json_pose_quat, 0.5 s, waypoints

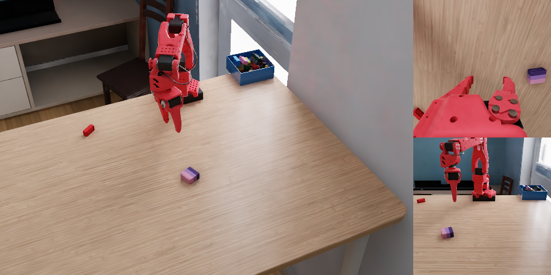R -100 -167 76, 0 -2 -100, 21 -98 1, 43. Camera -429 -1102 857, 32 70 -64, 91 -41 0
{"arm": {"position": [-0.100, -0.167, 0.076], "rotation": [0.007, 0.995, 0.104, -0.002], "gripper": 0.043}}

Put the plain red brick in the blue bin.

{"arm": {"position": [-0.226, -0.086, 0.062], "rotation": [0.007, 0.961, -0.277, -0.004]}}
